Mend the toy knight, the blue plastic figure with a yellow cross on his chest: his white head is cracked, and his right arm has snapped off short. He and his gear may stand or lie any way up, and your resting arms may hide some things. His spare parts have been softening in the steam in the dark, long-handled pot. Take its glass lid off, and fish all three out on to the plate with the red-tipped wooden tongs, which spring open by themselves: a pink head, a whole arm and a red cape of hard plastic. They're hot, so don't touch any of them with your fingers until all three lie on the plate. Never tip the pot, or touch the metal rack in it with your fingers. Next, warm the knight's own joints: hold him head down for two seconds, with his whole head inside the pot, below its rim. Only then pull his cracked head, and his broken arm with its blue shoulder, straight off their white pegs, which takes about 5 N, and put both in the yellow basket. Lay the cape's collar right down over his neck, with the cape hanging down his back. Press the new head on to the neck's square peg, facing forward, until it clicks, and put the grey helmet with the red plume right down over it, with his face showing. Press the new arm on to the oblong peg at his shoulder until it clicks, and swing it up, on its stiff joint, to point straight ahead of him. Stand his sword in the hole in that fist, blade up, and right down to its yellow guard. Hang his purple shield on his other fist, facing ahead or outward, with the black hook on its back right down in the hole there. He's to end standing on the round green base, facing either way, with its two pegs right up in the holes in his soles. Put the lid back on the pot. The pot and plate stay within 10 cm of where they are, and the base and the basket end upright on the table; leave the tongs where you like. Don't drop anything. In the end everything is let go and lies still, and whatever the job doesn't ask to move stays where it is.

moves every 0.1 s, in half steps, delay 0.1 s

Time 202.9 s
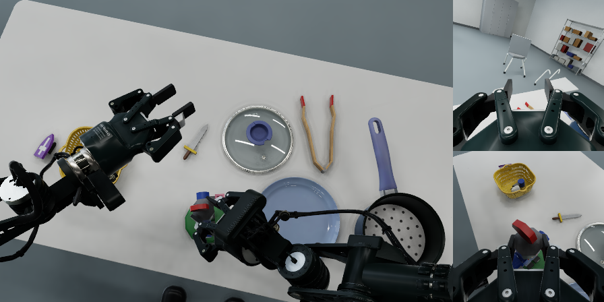C574 R488701283443569544436497423041e574617246 L484658322578509562439533572053e378640252

R499514498
R500508500
hold
R499504498
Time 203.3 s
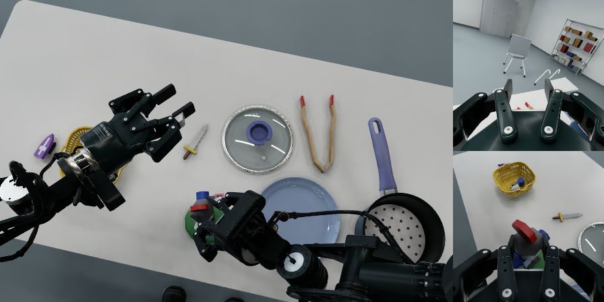C574 R488703283443569545436497423041e573619246 L484658322578509562439533572053e378640252

R501504498
R501504498
R501504498
R501504498
R502504499
R501504498
R501504498
R501504498
R501504498
R501504498
R501504498498500501514
R501504498498500501512
R503504497500502500510
hold
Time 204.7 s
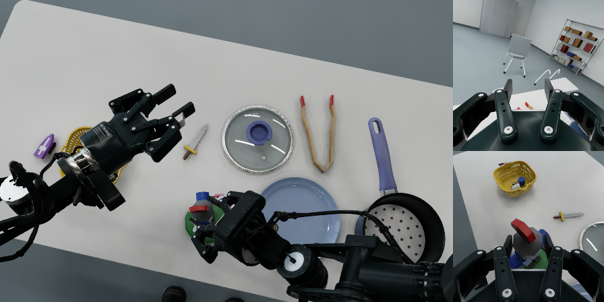C574 R488704283443569544436497423051e574619246 L484658322578509562439533572053e378640252

hold
hold
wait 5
R514484490 L461496502512492491495
R526466481 L424494501525486483495
